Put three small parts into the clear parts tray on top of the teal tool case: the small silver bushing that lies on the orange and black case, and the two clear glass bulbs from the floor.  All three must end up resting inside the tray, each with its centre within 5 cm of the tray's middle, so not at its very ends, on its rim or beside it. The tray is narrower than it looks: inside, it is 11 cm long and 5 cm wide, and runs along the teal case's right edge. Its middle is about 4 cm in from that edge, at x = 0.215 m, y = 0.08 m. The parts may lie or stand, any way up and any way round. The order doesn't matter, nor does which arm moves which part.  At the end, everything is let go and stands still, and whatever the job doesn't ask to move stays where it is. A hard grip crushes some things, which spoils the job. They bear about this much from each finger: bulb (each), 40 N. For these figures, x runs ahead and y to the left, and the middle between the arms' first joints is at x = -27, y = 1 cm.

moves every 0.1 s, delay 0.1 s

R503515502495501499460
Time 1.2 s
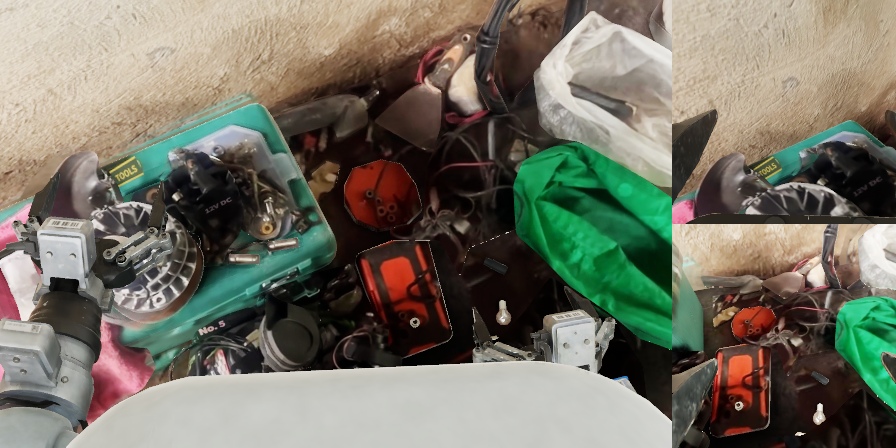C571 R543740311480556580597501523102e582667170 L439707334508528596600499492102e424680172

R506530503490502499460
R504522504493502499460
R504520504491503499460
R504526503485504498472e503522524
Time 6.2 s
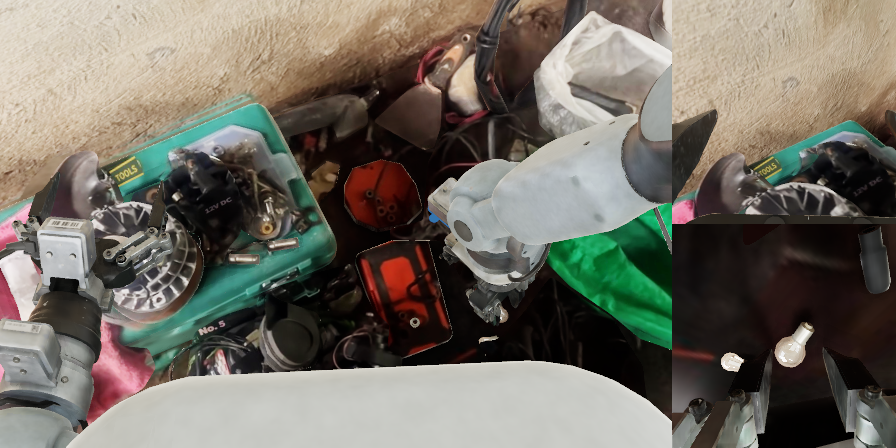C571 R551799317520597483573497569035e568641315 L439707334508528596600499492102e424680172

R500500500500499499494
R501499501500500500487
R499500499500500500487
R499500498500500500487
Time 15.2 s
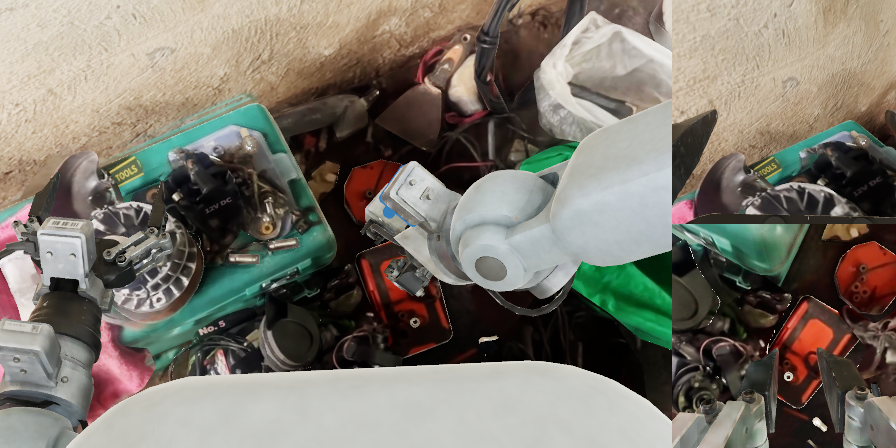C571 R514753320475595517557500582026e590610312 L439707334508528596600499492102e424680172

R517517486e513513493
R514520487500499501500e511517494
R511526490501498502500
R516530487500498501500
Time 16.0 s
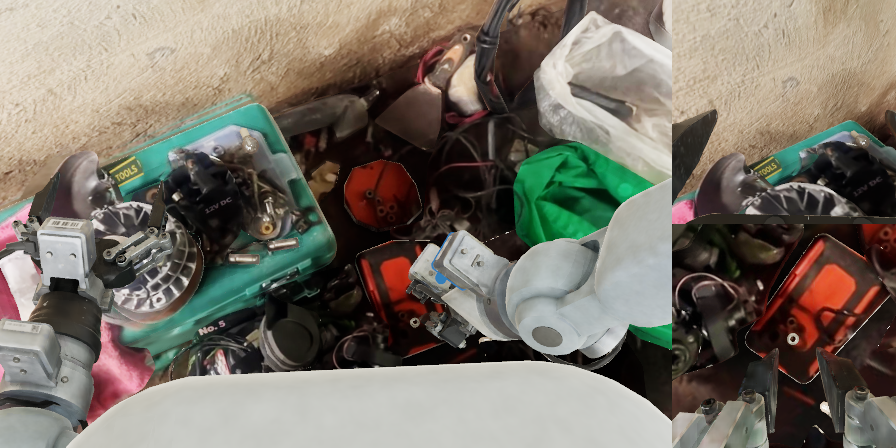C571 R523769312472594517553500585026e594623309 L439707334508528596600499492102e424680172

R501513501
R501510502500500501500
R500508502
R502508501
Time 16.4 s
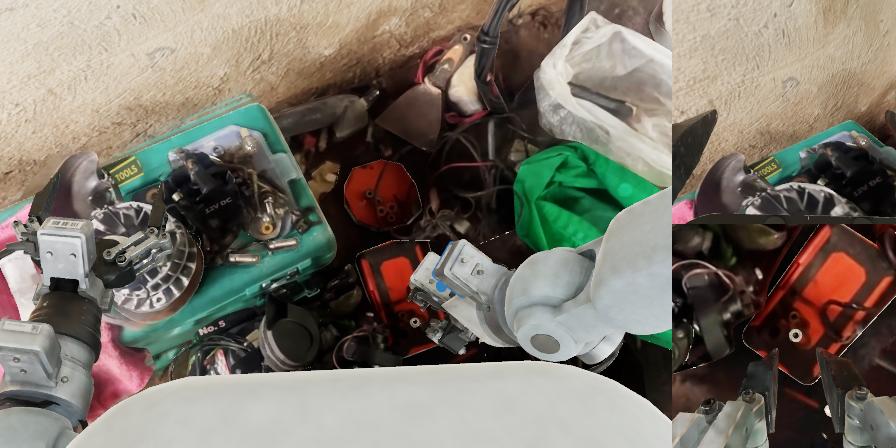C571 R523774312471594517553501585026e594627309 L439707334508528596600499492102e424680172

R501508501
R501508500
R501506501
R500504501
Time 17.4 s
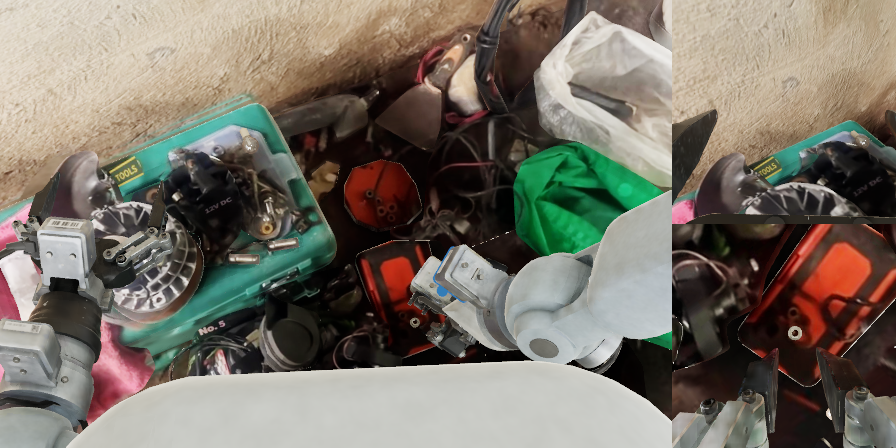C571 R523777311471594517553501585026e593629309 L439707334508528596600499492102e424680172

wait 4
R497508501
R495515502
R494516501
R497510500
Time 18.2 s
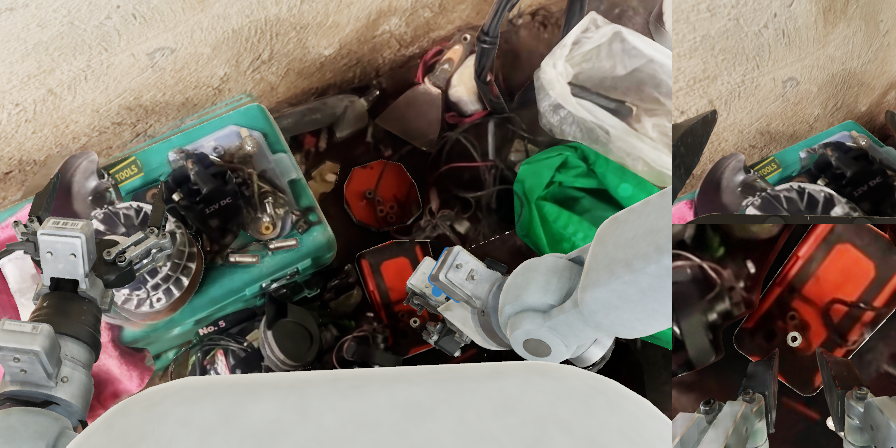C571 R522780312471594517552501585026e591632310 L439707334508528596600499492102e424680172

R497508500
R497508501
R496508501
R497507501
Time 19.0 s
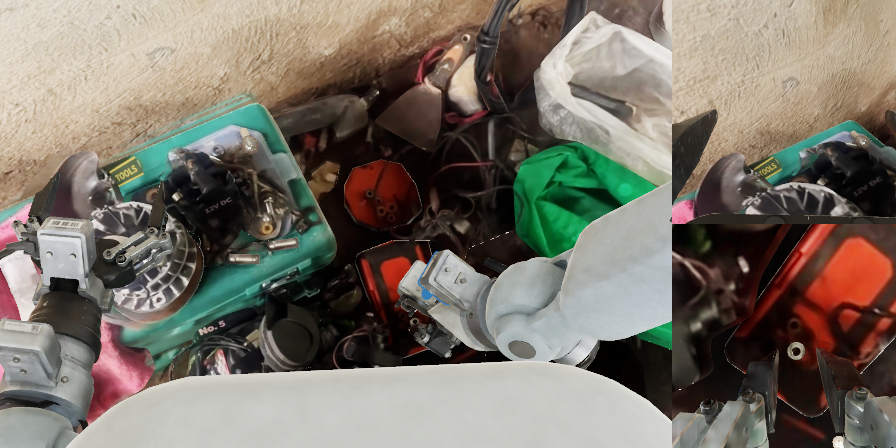C571 R520786313471594517552501585026e588637310 L439707334508528596600499492102e424680172

R499501499500500500494e503504497
R499500499500500500487e504503497
R500500499500500500488
R500500500500500500489
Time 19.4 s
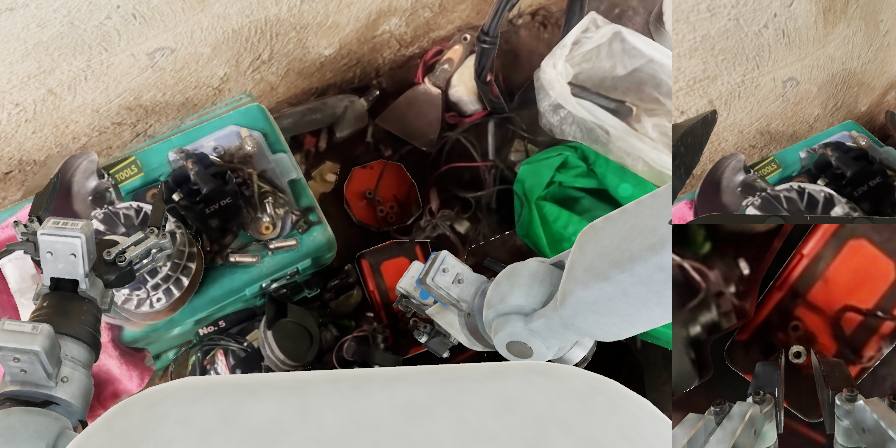C571 R520787313471594517552501585014e588638310 L439707334508528596600499492102e424680172

R500500500500500500492
R500500499500500500494
R500500499500500500495
R500500500500500500495
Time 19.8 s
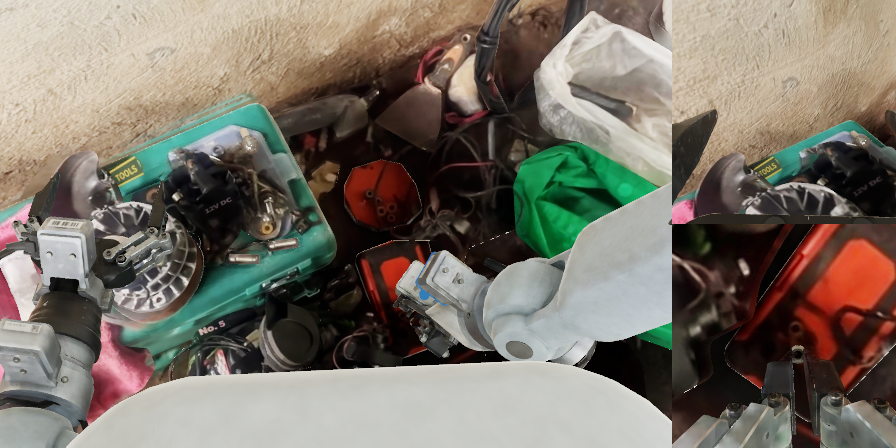C571 R520787313471594517552501585008e588638310 L439707334508528596600499492102e424680172

R500500500500500500495
R500500500500500500504
hold
hold
hold
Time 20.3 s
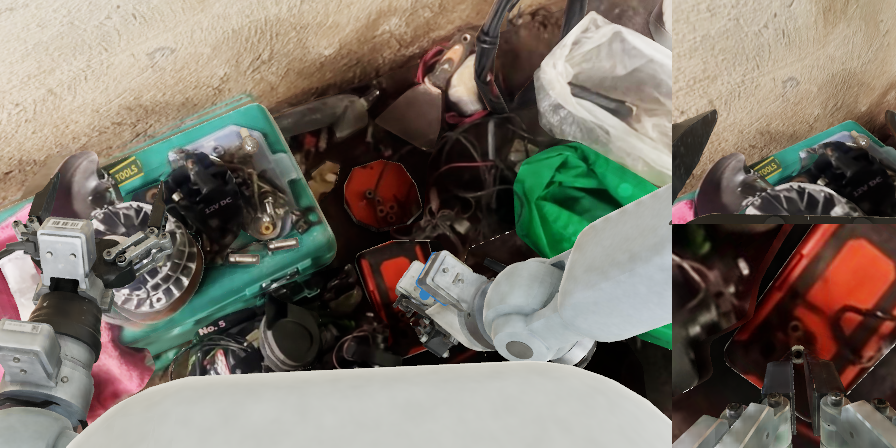C571 R520787313471594517552501585008e589637309 L439707334508528596600499492102e424680172

R501485499
R501470499
R497453504500502500500
R493444506500503500500
R483441513501505501500e521471491
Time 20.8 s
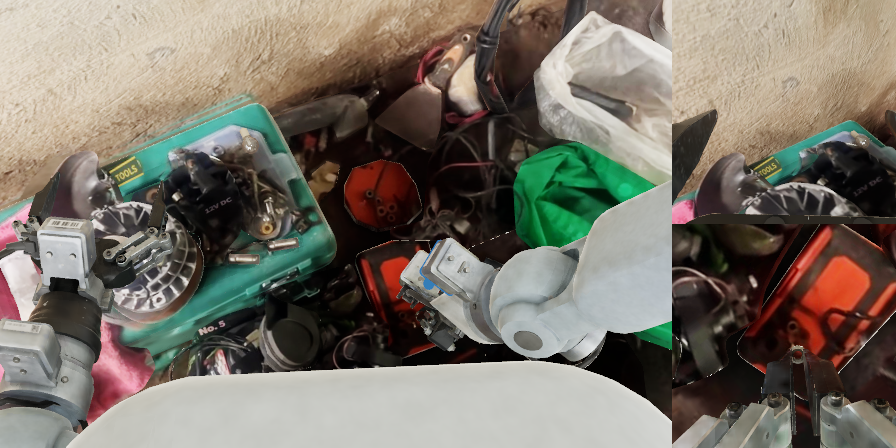C571 R520771314473595517554500584008e594628309 L439707334508528596600499492102e424680172

R477443517501507501500e518479491
R469448521500509502500
R464451525501509502500
R462455529501508501500
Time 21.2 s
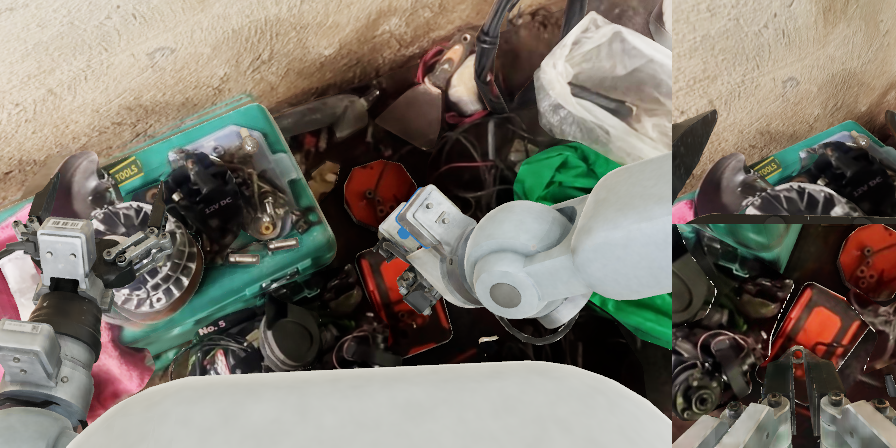C571 R512753320474595520563501577008e597620308 L439707334508528596600499492102e424680172

R460457529501508501500
R464467529502507501500e482495511
R469477527502505501500e481499510
R473483523500505500500
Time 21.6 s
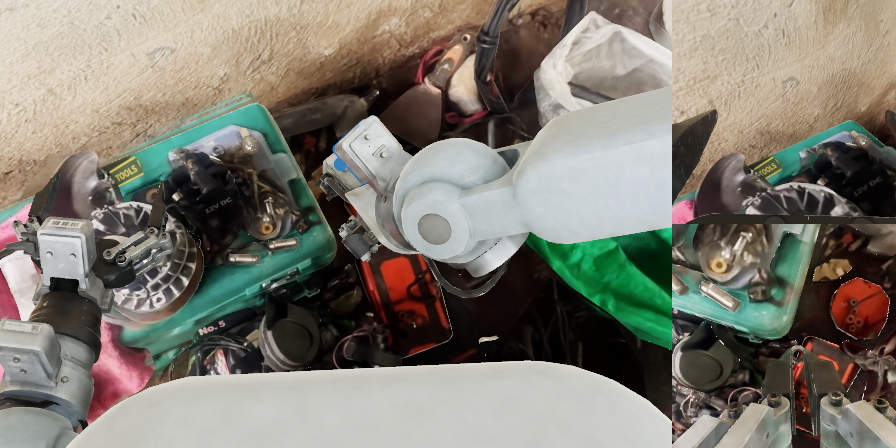C571 R498739330476594524571501570008e591616312 L439707334508528596600499492102e424680172

R481488517500504500500
R479492520501504500500
R476497522501505500500
R469496525501506500500
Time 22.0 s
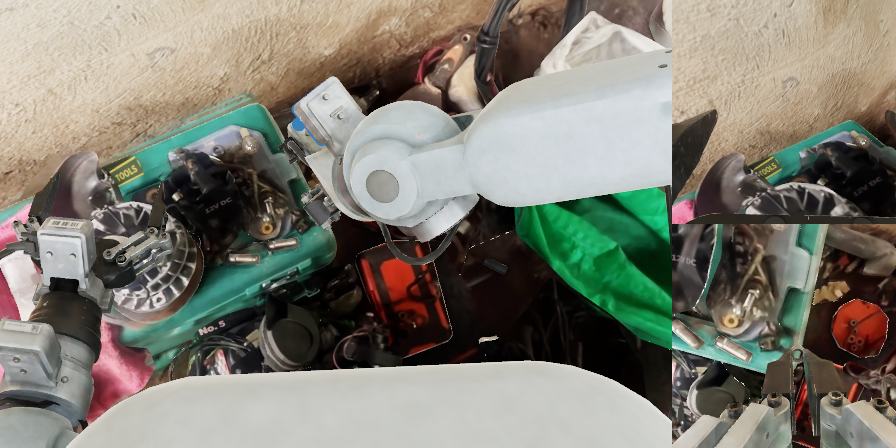C571 R489735337478594525576501566008e583616315 L439707334508528596600499492102e424680172

R480498518500505500500
R480505518500504501500
R480513519500504500500
R477514518500503500500
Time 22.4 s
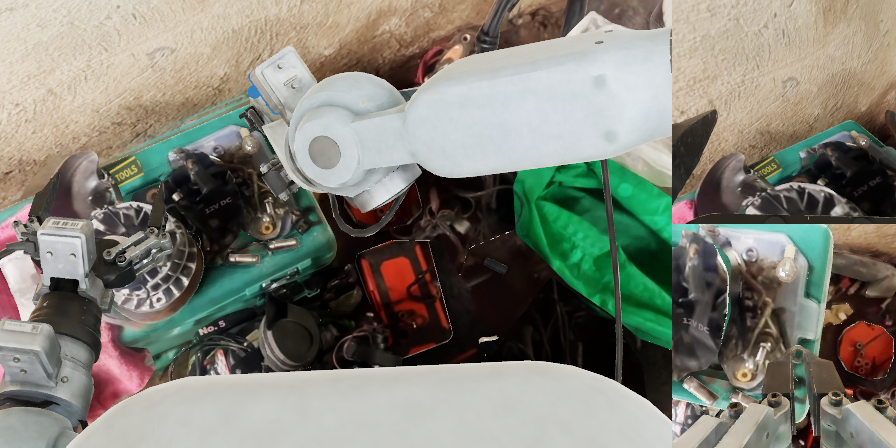C571 R478736345479594526580500560008e573619318 L439707334508528596600499492102e424680172

R483510514500503500500
R491512509
R495514505
R497514503e497517499
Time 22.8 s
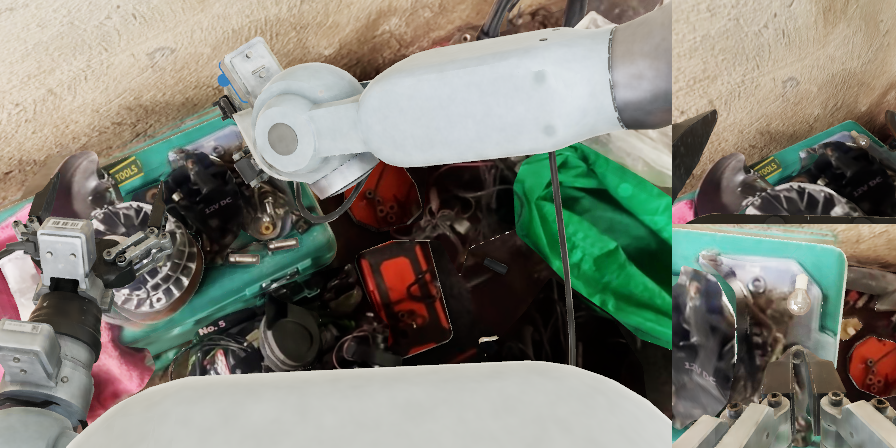C571 R474740348480594527581501559008e567623319 L439707334508528596600499492102e424680172

R498512503e499516498
R498510502
R499505502
R498505500
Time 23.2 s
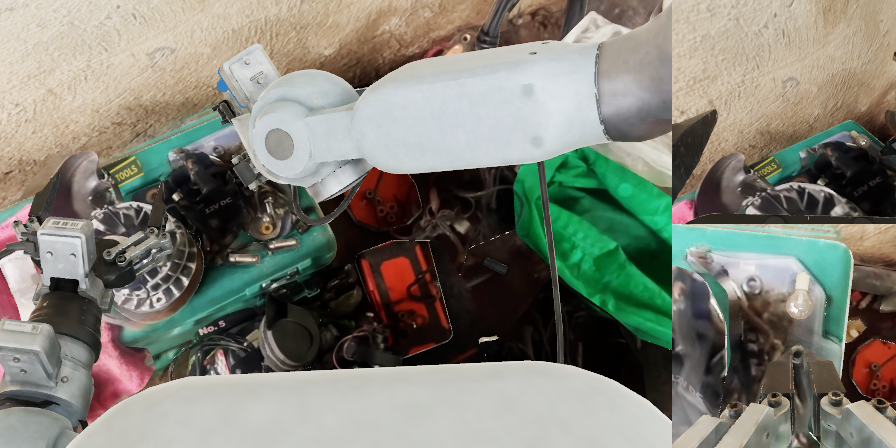C571 R473744349480594527581500558008e566628319 L439707334508528596600499492102e424680172

R498506501
R499508501
R500508501
R501506500500501500514e501508498
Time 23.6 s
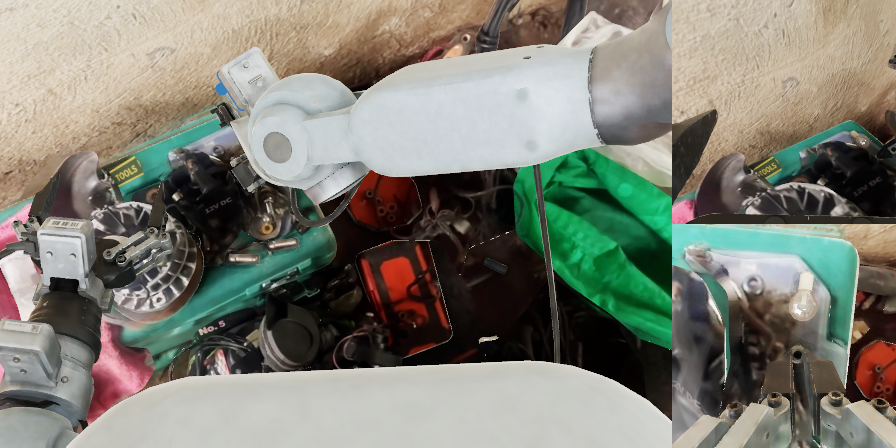C571 R473746349480594527581501558008e565629319 L439707334508528596600499492102e424680172

R500503500500501500513e502506499
R500501500500500500510
hold
hold
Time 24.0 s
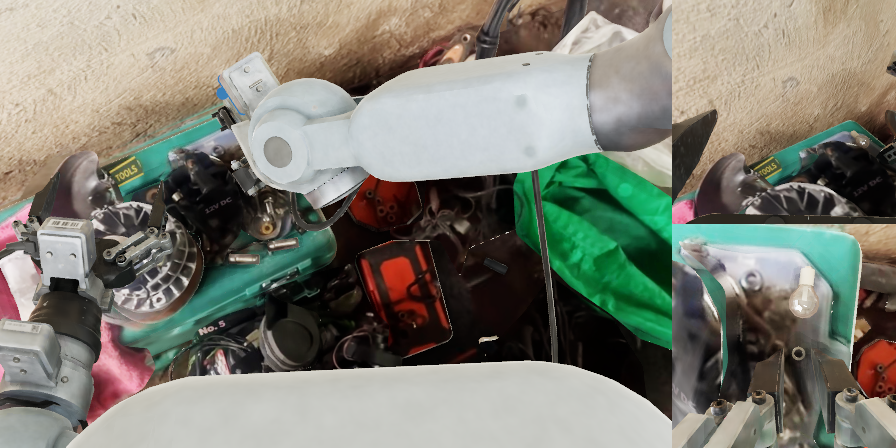C571 R473748349480594527581500558019e566630319 L439707334508528596600499492102e424680172

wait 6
R504480498
R507460497
R515461493498498499500
R523475486495495498500
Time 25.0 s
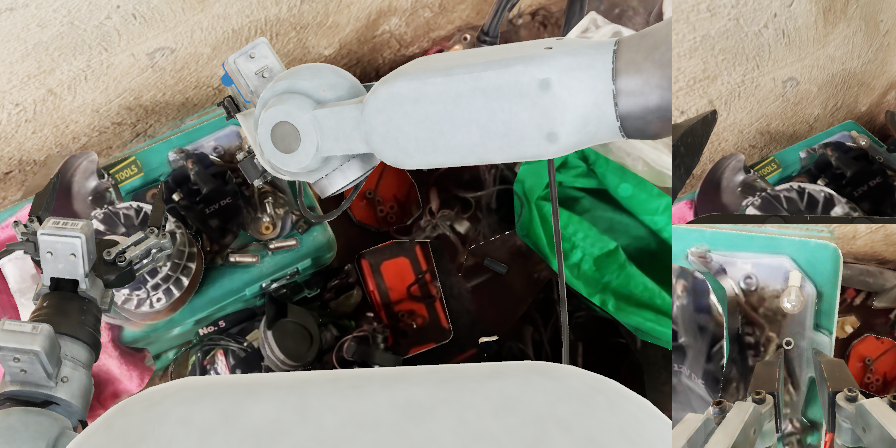C571 R476739348481595526581500558019e570626318 L439707334508528596600499492102e424680172

R530484483494495498500
R518490490496497499500
R519497488495496498500
R526501483492493496500e506475498
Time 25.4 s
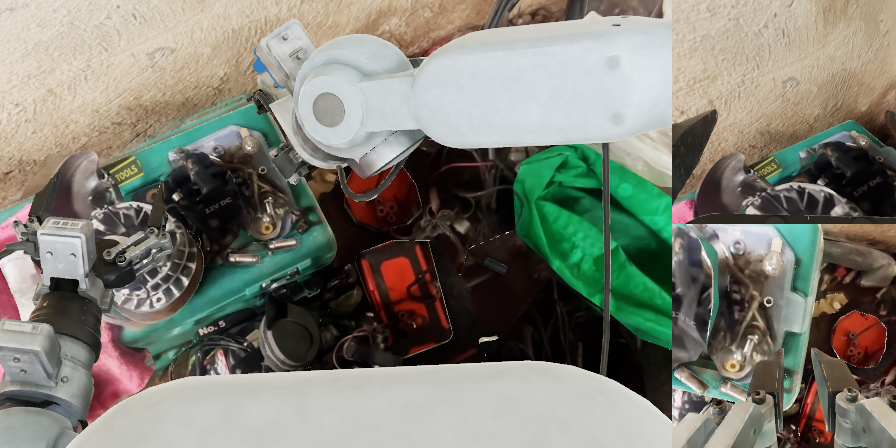C571 R485733343482597517577503564019e578617317 L439707334508528596600499492102e424680172

R535502483491493495500e507470497
R524500492495496496500
R523506492495496497500
R527511487492494496500e497484500
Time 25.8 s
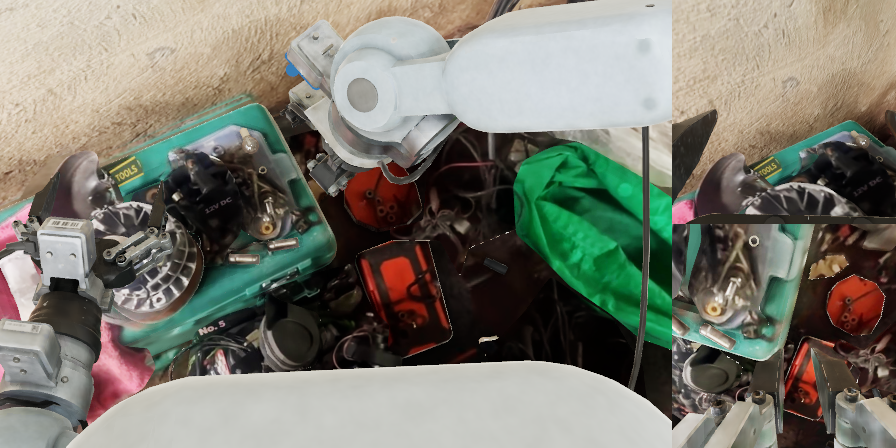C571 R495734338486599507572506569019e580610316 L439707334508528596600499492102e424680172

R535514488491494495500e485468502
R524508496495495496500
R524512499495495496500
R525519493492494496500e473485505
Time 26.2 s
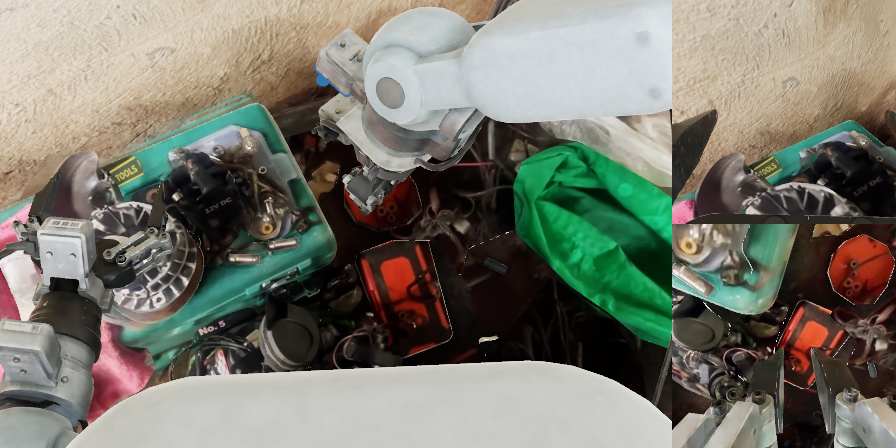C571 R504738333490599495567510574019e576603316 L439707334508528596600499492102e424680172

R533524493492494494500e466486506
R523515499496496495500
R521517500495496496500
R521522496492494496500e474507506
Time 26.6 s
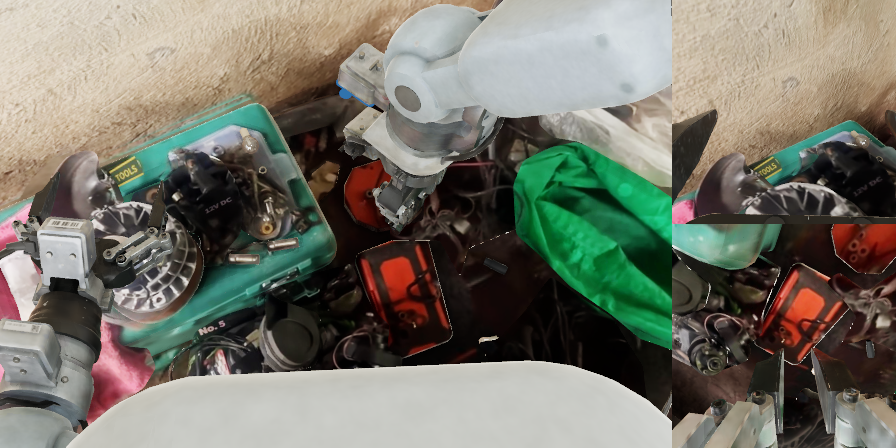C571 R513745331496599484561515578019e566600318 L439707334508528596600499492102e424680172

R528529494491493494500e468513507
R519519499496495496500
R518520498495496497500
R520525494492494496500
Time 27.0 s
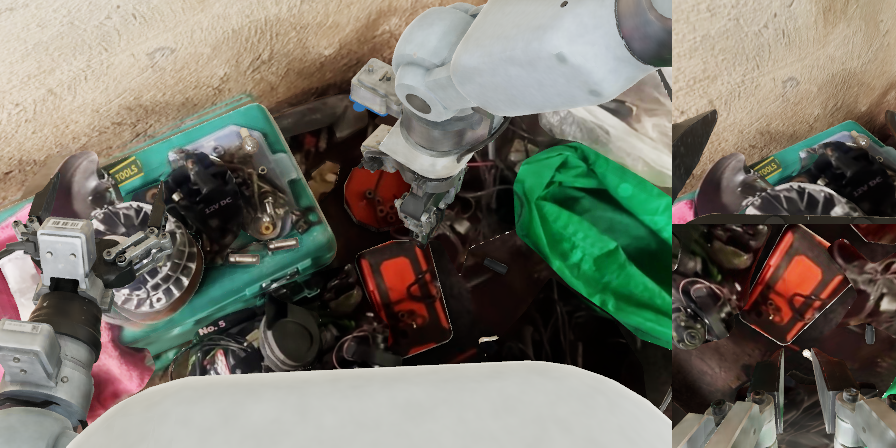C571 R521753329503597474556520581019e557604320 L439707334508528596600499492102e424680172

R525531493491493495500
R517520497495496496500
R516520496495497496500
R516525492492494496500
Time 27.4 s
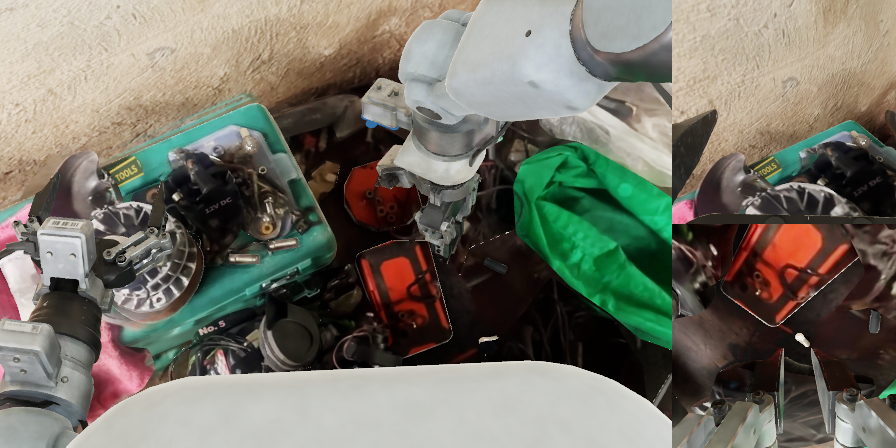C571 R529762326511593465550525583019e550613321 L439707334508528596600499492102e424680172

R522532489491492495500
R514522494495496497500
R511522494496497498500
R512525491495496498500
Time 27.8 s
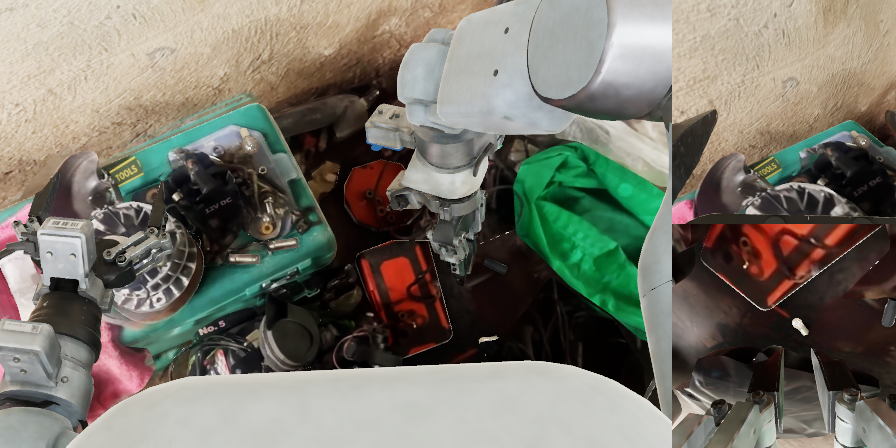C571 R535771323518588457545531583019e545625320 L439707334508528596600499492102e424680172

R513529486494495497500
R509523489495497498500
R503518492
R502515493
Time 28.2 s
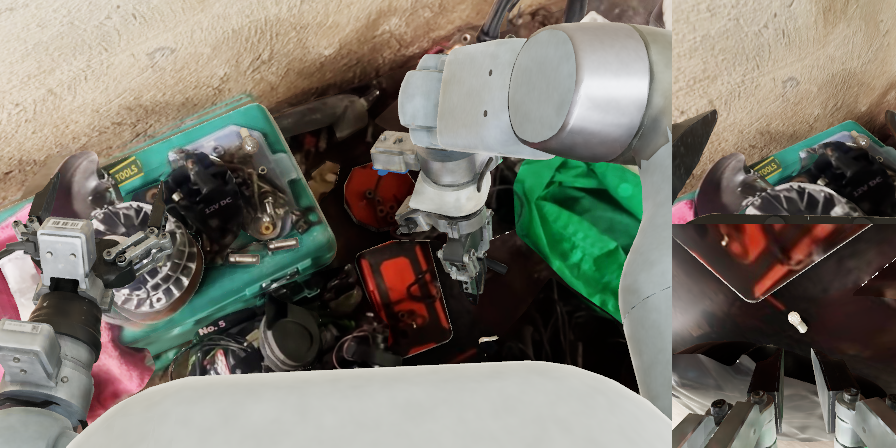C571 R540780319523585452542536583019e544637318 L439707334508528596600499492102e424680172

R502513492500499500500
R502511493
R502509495
R502508496
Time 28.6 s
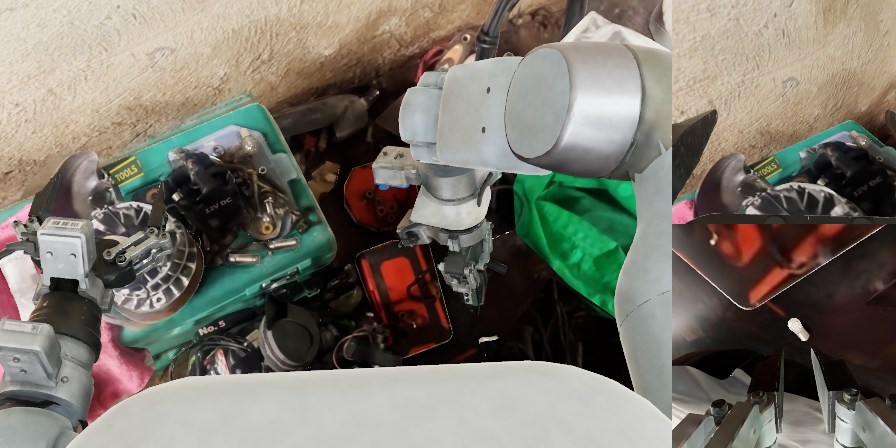C571 R541785316524584452542536584019e544641317 L439707334508528596600499492102e424680172

R502508497
R502508496
R503507496
R502505497
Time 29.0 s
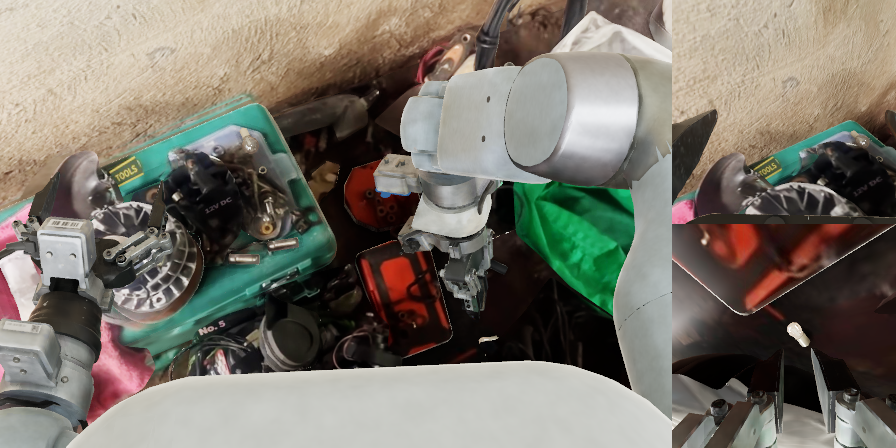C571 R542788315524584452542536584019e544643317 L439707334508528596600499492102e424680172

R501503499
hold
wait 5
R503507496
R504513492
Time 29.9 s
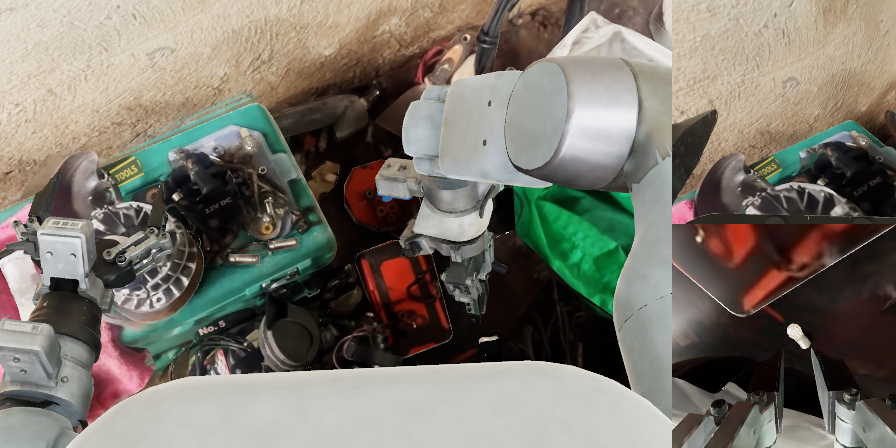C571 R542789315524585452541536584019e544644316 L439707334508528596600499492102e424680172

R505515490
R502510494
R502507496
R502507496
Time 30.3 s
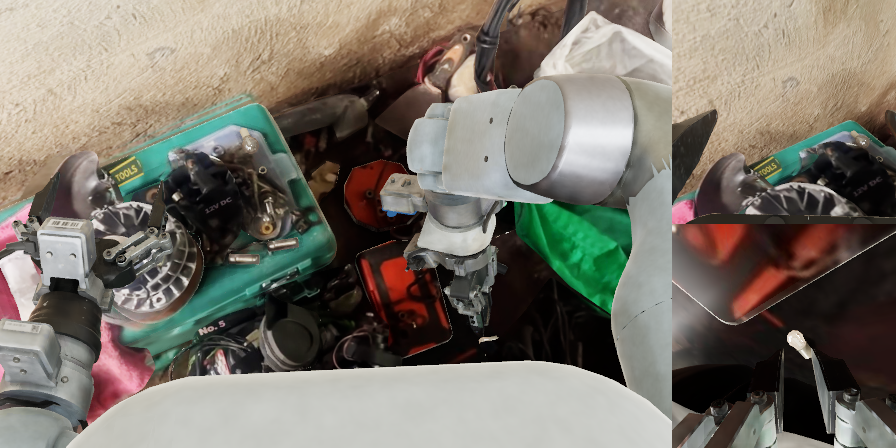C571 R543794312524585452541536584020e545648315 L439707334508528596600499492102e424680172

R502507495
R501507496
R501505498
R501505497
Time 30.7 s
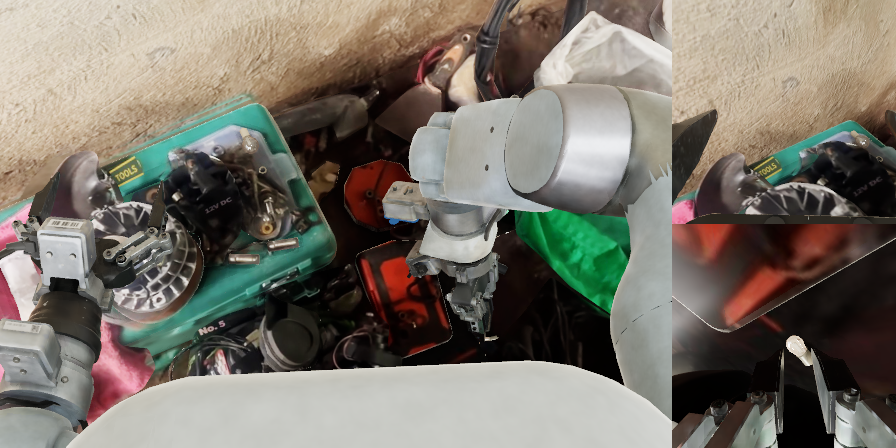C571 R544796310524584452541536584019e545650314 L439707334508528596600499492102e424680172

R501505497
R501505497
R500503499
hold
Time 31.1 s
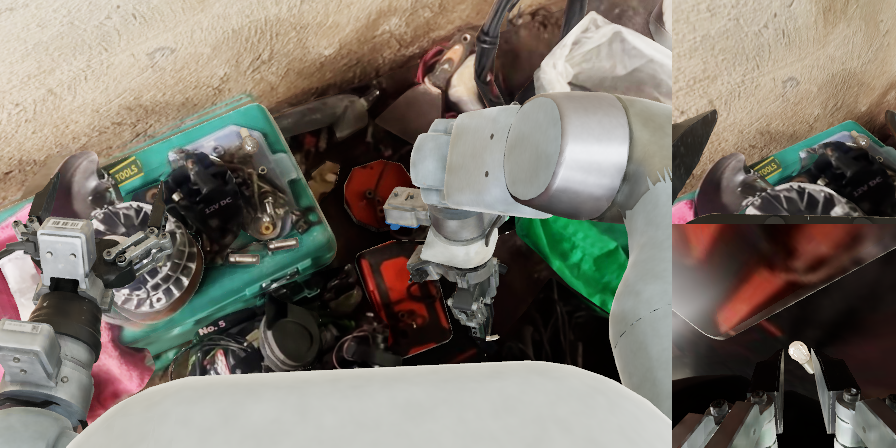C571 R545798309524584452541536584020e545651313 L439707334508528596600499492102e424680172

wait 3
R500500499
hold
R500500499499500499494
R500500499499500499494
R500501500500499500489
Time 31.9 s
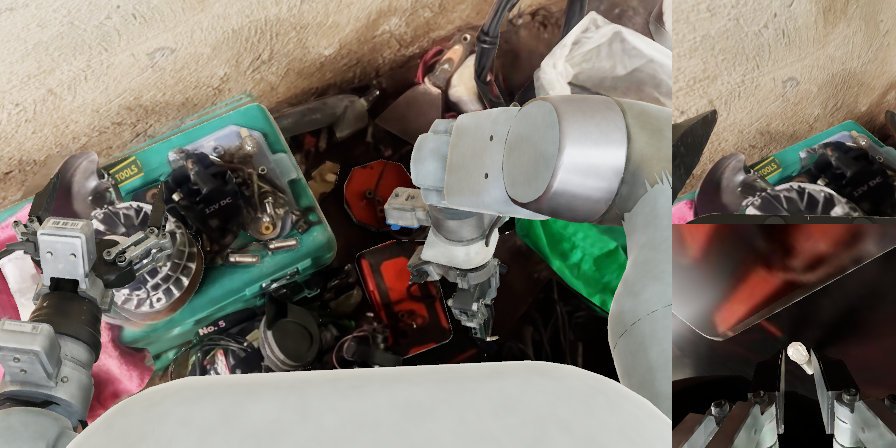C571 R545798309524584452542536583018e545652313 L439707334508528596600499492102e424680172

R500500500500500500490
R500500500500500500491
R500500500500500500494
R500500500500500500494
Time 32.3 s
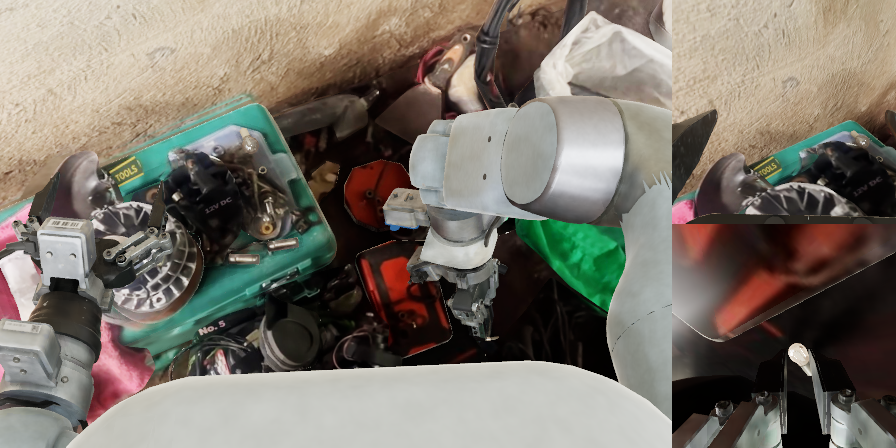C571 R545798309524584452541536584016e545652313 L439707334508528596600499492102e424680172

R500500500500500500504
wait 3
R500499501
R499498502
R498494503
R497491505
R495484509
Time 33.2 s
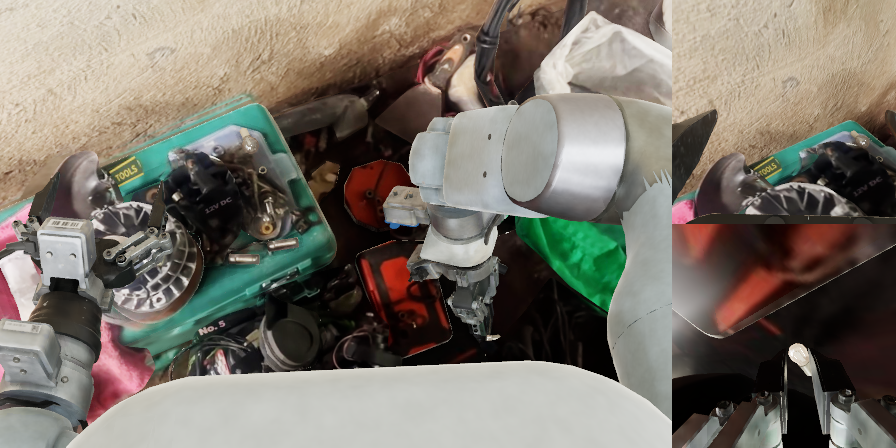C571 R545796310525584452541536584016e544650314 L439707334508528596600499492102e424680172

R493480510
R491474515
R490471516
R493481511
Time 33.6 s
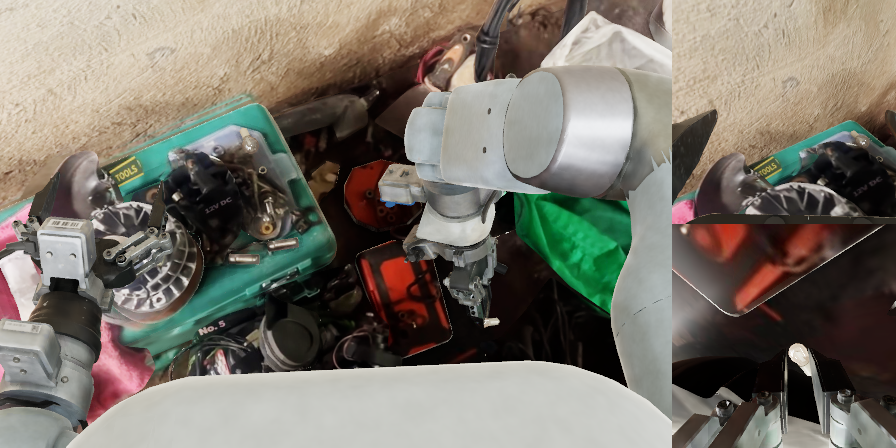C571 R542787316524584452542536584015e544645316 L439707334508528596600499492102e424680172

R496493503
R498499497
R498499498
R498499499
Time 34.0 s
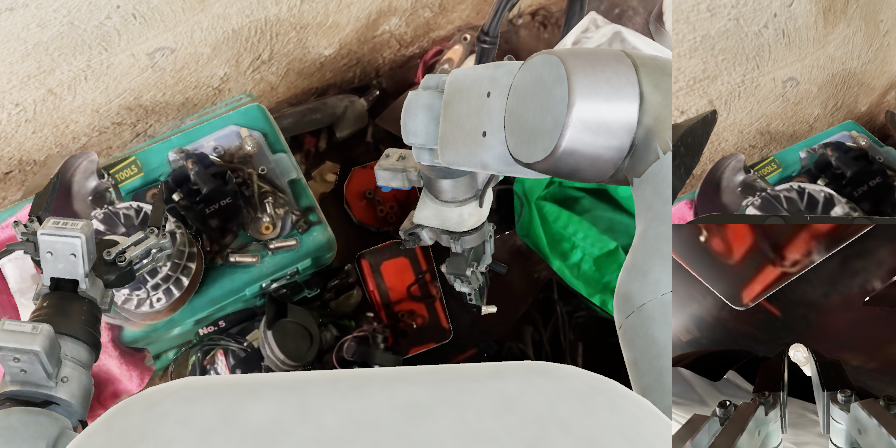C571 R542786317524584452541536584015e544642317 L439707334508528596600499492102e424680172

R498499499
R499500499
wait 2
R494484508502501501500
R488468517504502502500
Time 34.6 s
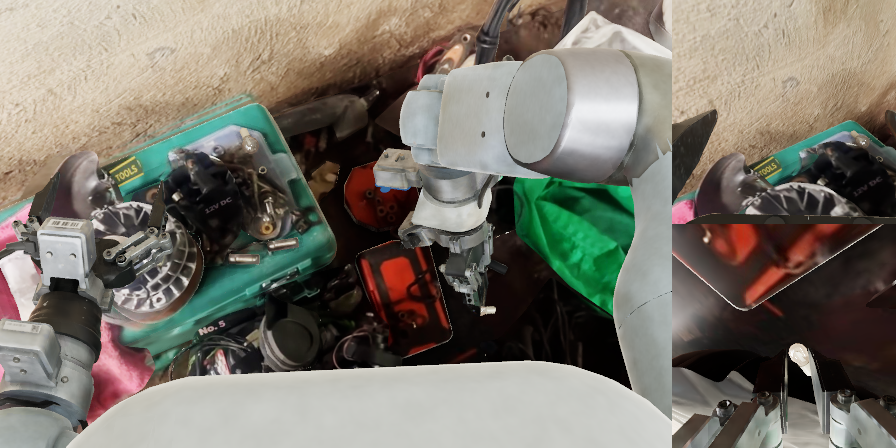C571 R541785316524584452541536584015e545639317 L439707334508528596600499492102e424680172

R481458521509506506500
R478457518512509508500
R474458508512510510500
R469460505513509511500
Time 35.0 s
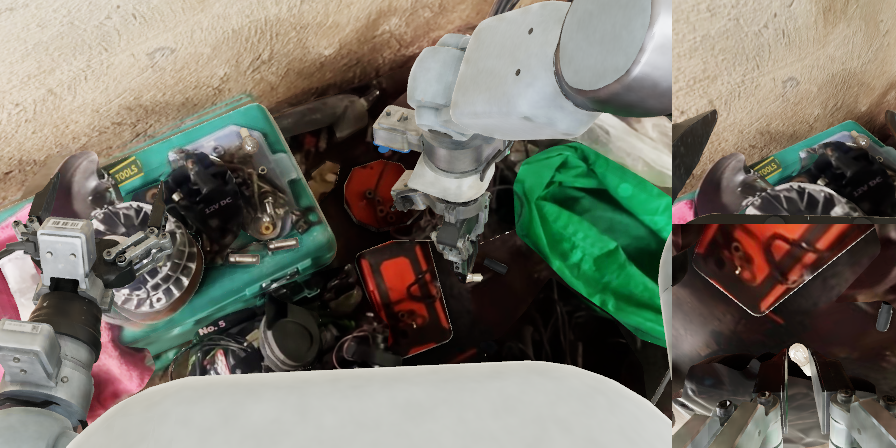C571 R532768325510593465548526584015e553619321 L439707334508528596600499492102e424680172

R469461502510513506500
R470461502507516501500
R469462504506517499500e496465496
R471463506506517498500e492464495
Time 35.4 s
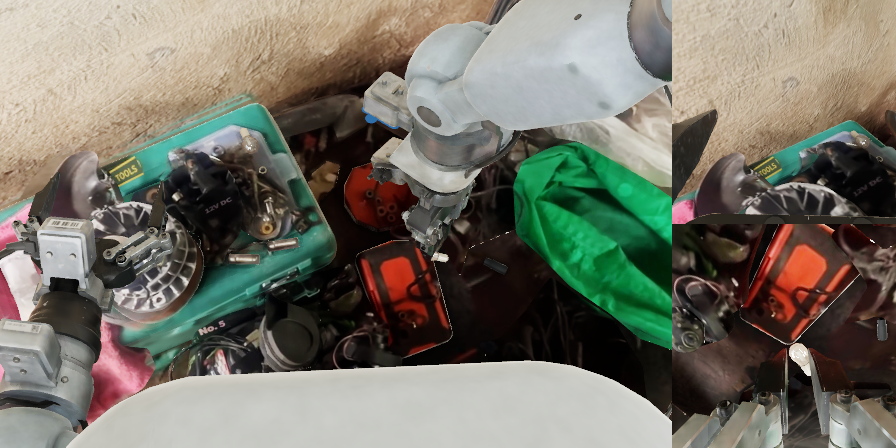C571 R521755326501597474563520575015e561605320 L439707334508528596600499492102e424680172

R472464509507516498500
R470466509507517498500
R466469511507517498500
R464473513507517498500e499491498
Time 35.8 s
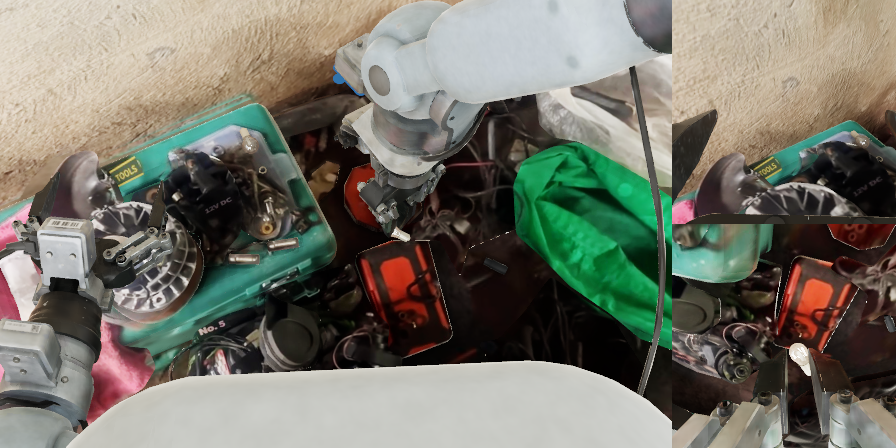C571 R507740330498599485583510555015e558595318 L439707334508528596600499492102e424680172

R466480515507515499500e505504501
R464487513506515500500
R472492510504511500500
R467497509503513502500e531570504
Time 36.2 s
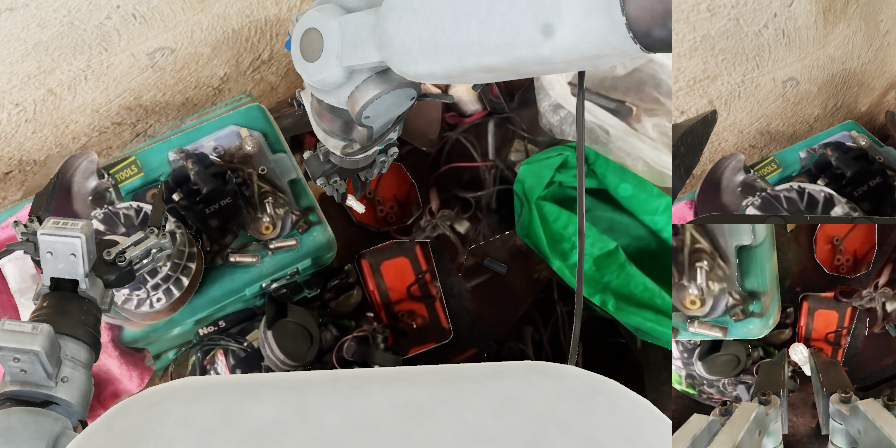C571 R495734335499600494592503539015e562602319 L439707334508528596600499492102e424680172

R464499514504515501500e511567502
R467501509502513502500
R470507511502510501500
R474512514503509499500e480534500
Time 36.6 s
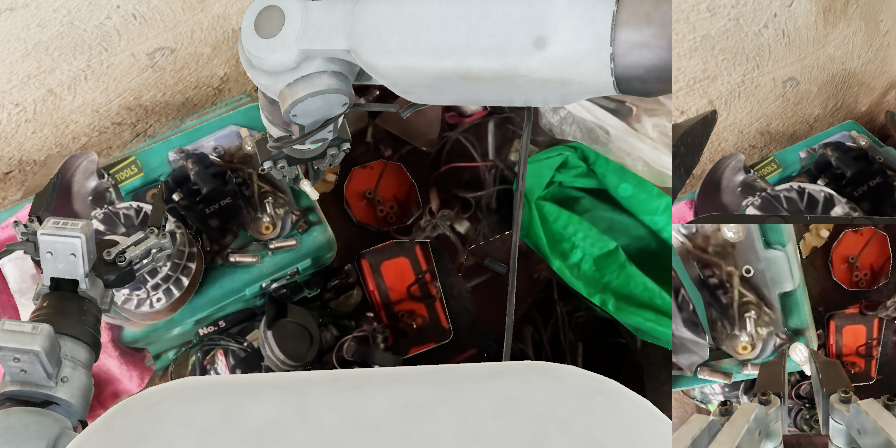C571 R484734339498600499597502525015e565620320 L439707334508528596600499492102e424680172

R477514512502508499500e483539498
R483510507501506500500
R490511505501504500500
R496513505e498528494
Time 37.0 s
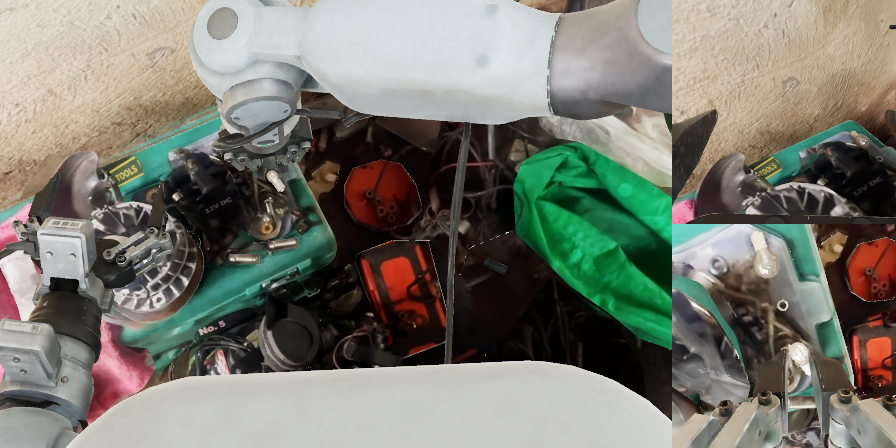C571 R475738343499600503599500516015e558633319 L439707334508528596600499492102e424680172

R498515503e501533492
R497513498
R499510500
R499505501e500514496
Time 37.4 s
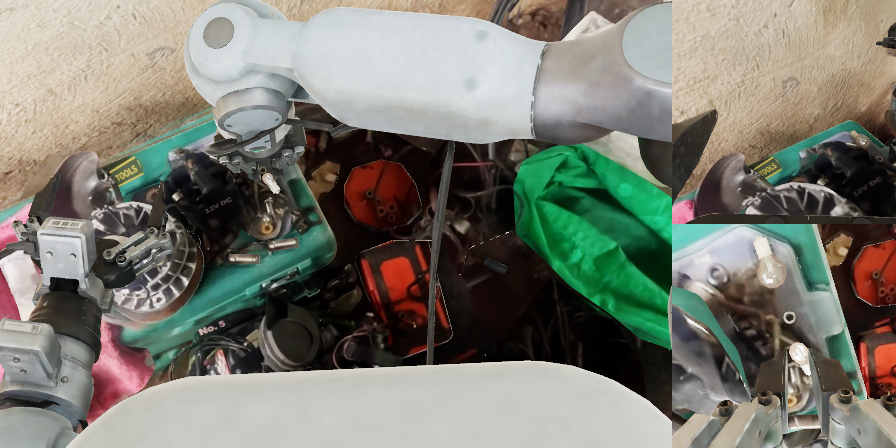C571 R474743344499600503599500515015e557640317 L439707334508528596600499492102e424680172

R500506501e502517495
R500507499
R503509500
R502508501
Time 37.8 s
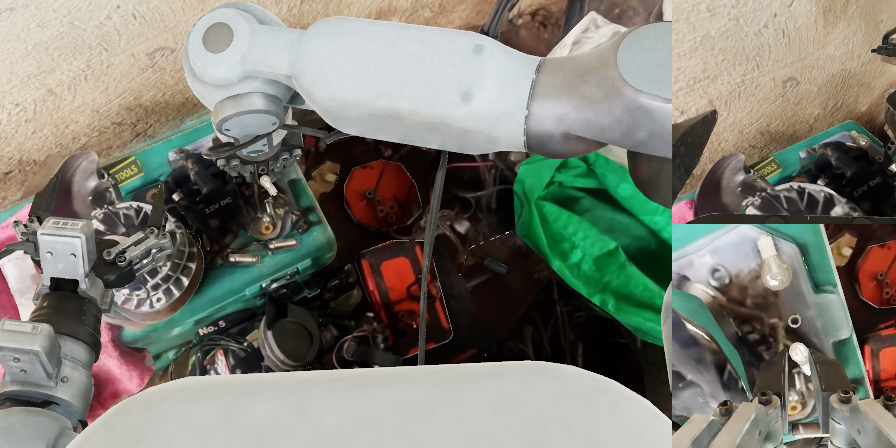C571 R474745344499600503599500515015e557644316 L439707334508528596600499492102e424680172

R502505500500501500514
R502503500500500500513e501505498
R502502500500500500510
R502501499
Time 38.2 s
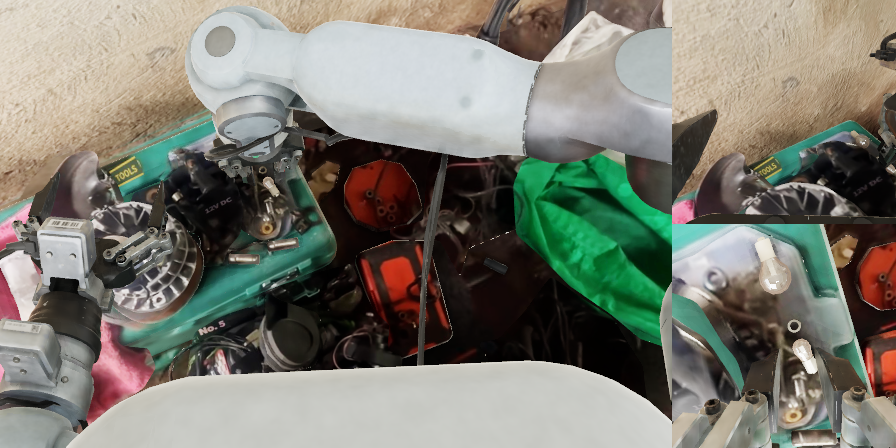C571 R474746344499600503599501515025e557645316 L439707334508528596600499492102e424680172

R502500500
R502501500
R502501500
hold
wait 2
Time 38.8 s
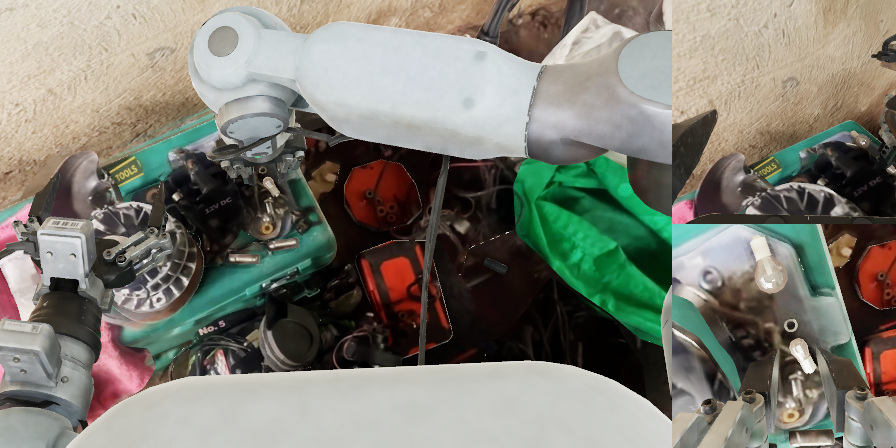C571 R474747344499600503599501515026e558646316 L439707334508528596600499492102e424680172

hold
R500484500
R500469500
R503457499
R508455494
